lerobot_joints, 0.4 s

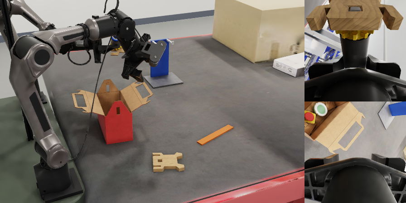R joints 16 84 -78 15 59 62, 337 -154 251, 41 40 -82, 62 53 57, 70. L joints -32 80 -30 10 -53 51, 315 64 288, 76 -63 16, 22 48 85, 38. Camera -63 -1136 692, 35 81 -47, 92 -40 0
{"right_j1.pos": 16.0, "right_j2.pos": 84.0, "right_j3.pos": -77.5, "right_j4.pos": 14.8, "right_j5.pos": 59.1, "right_j6.pos": 61.5, "right_grip.pos": 82, "left_j1.pos": -31.7, "left_j2.pos": 80.2, "left_j3.pos": -29.8, "left_j4.pos": 9.7, "left_j5.pos": -53.4, "left_j6.pos": 51.0, "left_grip.pos": 44}

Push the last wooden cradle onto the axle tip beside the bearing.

{"right_j1.pos": 5.8, "right_j2.pos": 91.4, "right_j3.pos": -66.9, "right_j4.pos": 3.7, "right_j5.pos": 56.0, "right_j6.pos": 38.8, "right_grip.pos": 90, "left_j1.pos": -31.7, "left_j2.pos": 80.2, "left_j3.pos": -29.8, "left_j4.pos": 9.7, "left_j5.pos": -53.4, "left_j6.pos": 51.0, "left_grip.pos": 29}
